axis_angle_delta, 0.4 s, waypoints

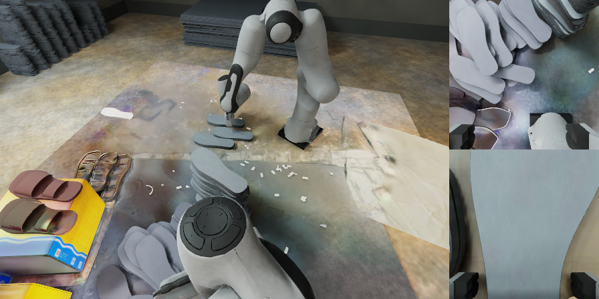R 385 -486 19, -17 -3 -98, 14 -99 0, 77. L 201 386 342, -1 3 -100, -79 -61 -1, 78. Camera 169 457 832, 18 -64 -74, -96 -27 0

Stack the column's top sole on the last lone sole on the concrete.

right position: 0.2 2.9 12.6; rotation: 0.29 -0.55 -0.78 0.1; gripper: 7.8
left position: 0.0 0.0 0.0
